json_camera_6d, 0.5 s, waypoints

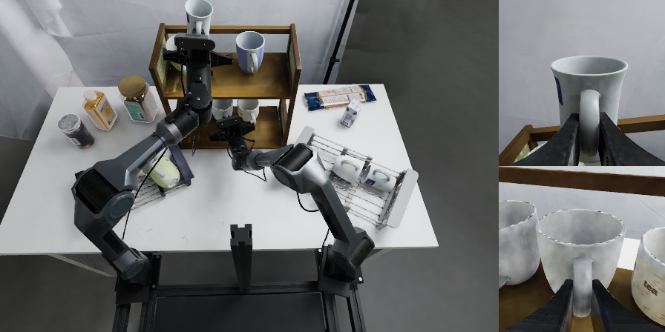R -81 -167 1032, -29 -69 66, 96 -26 15, 13. L -127 -327 710, -8 -91 41, 98 0 20, 13. Camera 900, 0 -49 -87
{"right": {"position": [-0.081, -0.167, 1.032], "rotation": [-0.065, -0.676, -0.734, 0.955, -0.255, 0.151], "gripper": 0.013}, "left": {"position": [-0.127, -0.327, 0.710], "rotation": [0.179, -0.417, -0.891, 0.981, 0.003, 0.195], "gripper": 0.013}}

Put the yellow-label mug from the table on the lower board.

{"right": {"position": [-0.079, -0.167, 1.038], "rotation": [-0.073, -0.662, -0.746, 0.954, -0.265, 0.142], "gripper": 0.000}, "left": {"position": [-0.083, -0.314, 0.763], "rotation": [0.030, -0.475, -0.879, 0.984, -0.139, 0.109], "gripper": 0.000}}
